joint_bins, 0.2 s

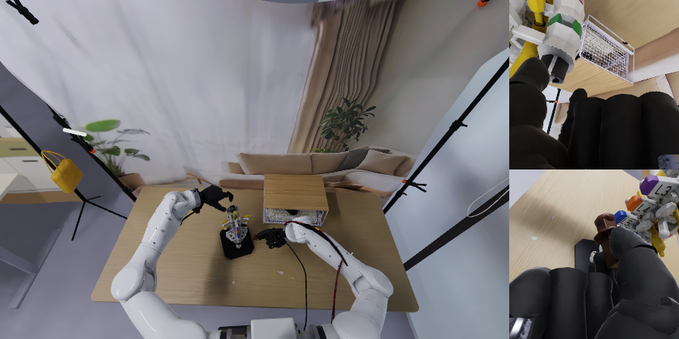R joints -44 -50 37 -103 131 51 -58, 445 1 248, 37 93 -7, 10 4 99, 12, tips 7 -134 203, 13 -148 193, -20 -127 106, -7 -125 94, 13 -116 90. L joints 19 -41 -23 -71 4 -36 -25, 570 153 337, -27 -60 -75, 88 -48 6, 40, tips -23 128 208, -4 176 205, -19 130 105, -5 128 94, 12 123 87. Camera -52 61 1270, 67 -4 -74, -5 -100 1

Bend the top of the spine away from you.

145 114 114 149 143 116 116 1 128 128 128 128 128 128 128 128 128 128 128 128 128 128 128 128 128 128 128 128 128 128 121 128 128 128 128 128 128 128 128 128 128 128 128 128 128 128
